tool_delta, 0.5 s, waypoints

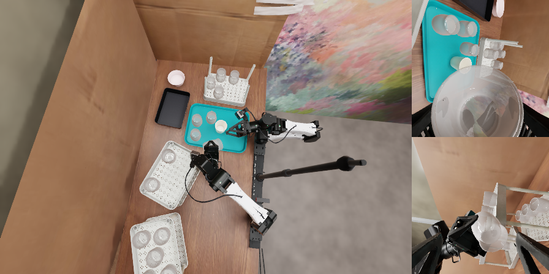R 124 976 303, -98 -6 -20, -9 99 12, 82. L 28 990 219, 1 60 80, -3 -80 60, 71. Camera 1310, 0 96 27, 100 0 0

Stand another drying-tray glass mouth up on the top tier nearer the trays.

R632564505426512488501 L516469417522536543481
